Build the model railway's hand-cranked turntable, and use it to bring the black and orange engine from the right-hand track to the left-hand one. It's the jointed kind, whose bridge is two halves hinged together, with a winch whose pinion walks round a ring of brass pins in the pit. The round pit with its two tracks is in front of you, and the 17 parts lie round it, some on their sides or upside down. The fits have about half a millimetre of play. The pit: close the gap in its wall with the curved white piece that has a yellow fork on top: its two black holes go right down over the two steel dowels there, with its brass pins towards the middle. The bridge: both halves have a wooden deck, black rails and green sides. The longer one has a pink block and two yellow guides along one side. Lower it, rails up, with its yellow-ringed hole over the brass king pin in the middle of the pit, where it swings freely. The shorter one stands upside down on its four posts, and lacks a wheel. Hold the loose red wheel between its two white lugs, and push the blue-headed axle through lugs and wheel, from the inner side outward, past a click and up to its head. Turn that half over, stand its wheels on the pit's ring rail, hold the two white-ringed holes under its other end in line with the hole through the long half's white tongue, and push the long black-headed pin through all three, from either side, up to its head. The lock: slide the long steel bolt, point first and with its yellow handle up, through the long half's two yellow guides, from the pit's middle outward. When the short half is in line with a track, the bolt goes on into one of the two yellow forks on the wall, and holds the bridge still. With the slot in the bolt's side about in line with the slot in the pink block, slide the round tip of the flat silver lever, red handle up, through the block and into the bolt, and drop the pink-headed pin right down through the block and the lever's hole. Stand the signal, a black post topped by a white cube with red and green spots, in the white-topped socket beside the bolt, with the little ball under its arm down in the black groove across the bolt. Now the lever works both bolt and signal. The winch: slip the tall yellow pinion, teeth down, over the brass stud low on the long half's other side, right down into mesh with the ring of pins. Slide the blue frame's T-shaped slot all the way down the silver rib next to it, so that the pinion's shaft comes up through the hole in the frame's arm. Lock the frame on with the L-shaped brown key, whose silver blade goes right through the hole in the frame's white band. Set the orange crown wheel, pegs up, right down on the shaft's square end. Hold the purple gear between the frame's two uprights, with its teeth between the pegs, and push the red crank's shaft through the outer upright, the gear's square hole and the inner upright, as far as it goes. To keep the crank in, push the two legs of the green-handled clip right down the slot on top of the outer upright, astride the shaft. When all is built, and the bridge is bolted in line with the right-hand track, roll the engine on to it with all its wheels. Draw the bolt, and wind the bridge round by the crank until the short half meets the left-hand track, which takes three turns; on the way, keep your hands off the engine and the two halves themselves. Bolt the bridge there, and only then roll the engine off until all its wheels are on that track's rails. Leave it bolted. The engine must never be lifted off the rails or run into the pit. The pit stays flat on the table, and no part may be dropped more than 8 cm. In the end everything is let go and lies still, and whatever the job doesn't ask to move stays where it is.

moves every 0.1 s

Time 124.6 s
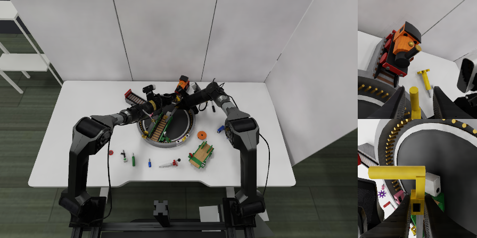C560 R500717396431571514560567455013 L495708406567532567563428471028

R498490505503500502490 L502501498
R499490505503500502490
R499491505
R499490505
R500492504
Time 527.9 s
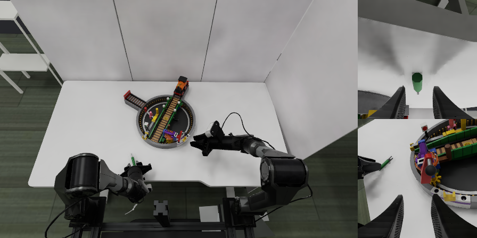C560 R517704343415545527544531584028 L448734327473570566407498464027

L499508504
L500508504
L500505503
L500503502
L500503502
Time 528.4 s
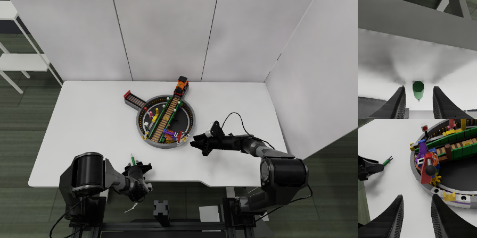C560 R517704343415545527544531584028 L448736328473570566407498464027

L499502501
L500502501
L499500500
L500500500
hold
hold
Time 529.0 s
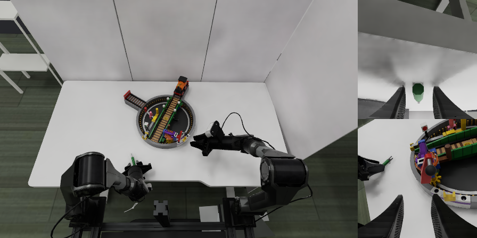C560 R517704343415545527544531584028 L448737329473570566407498464027

L500500500500500500473
L500500500500500500473
L500500500500500500487
L500500500500500500491
L500500500500500500491
L500500500500500500491
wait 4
L500489500
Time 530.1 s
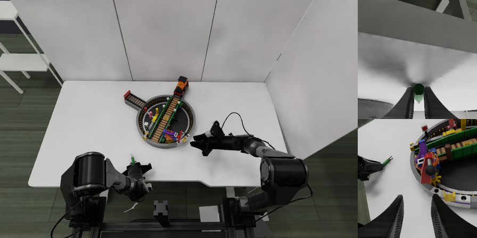C560 R517704343415545527544531584028 L448737329473570566407498464010

L500478500
L504471502502496493491
L506470504503492487491
L510474505504488482491
L512477506504487479491
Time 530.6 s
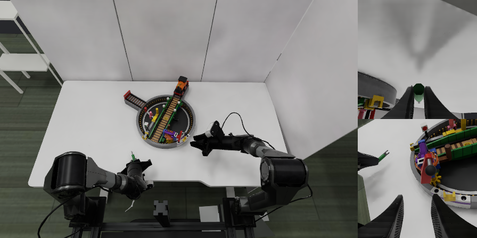C560 R517704343415545527544531584028 L450728329478573565410510459010

L513479507504485478491
L515481507504485478491
L516482507503484478491
L517482506502484477491
L517482506502484477491
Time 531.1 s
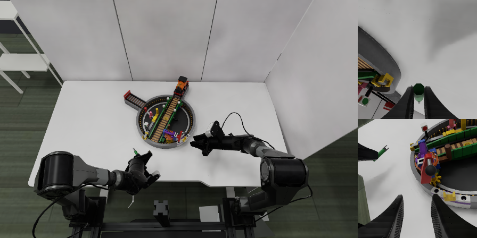C560 R517704343415545527544531584028 L455722332485575565426535443010

L518483506502485477491
L518483506501485477491
L519482506501485477491
L520482506501484476491
L519482507501484476491
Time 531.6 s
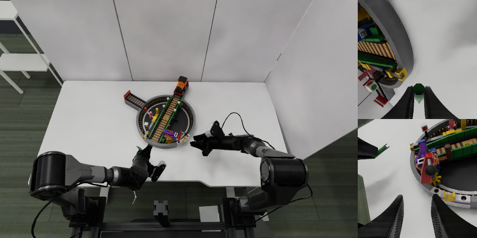C560 R517704343415545527544531584028 L462717334494576565451554431010

L519482507500484476491
L520482507500484477491
L520481507500484477491
L520481508500484476491
L520481508499484476491
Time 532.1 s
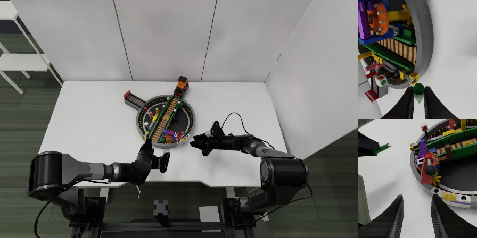C560 R517704343415545527544531584028 L469713337501576565483564425010

L520481508499484476491
L520481508499484476491
L520480508498484476491
L521480508498485476491
L521480508498485476491
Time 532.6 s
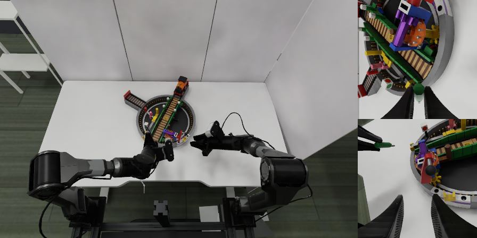C560 R517704343415545527544531584028 L476707340508576564518562424010

L521481508498485476491
L521481508498484476491
L521482508497484477491
L521483509497484477491
L520484509496485478491
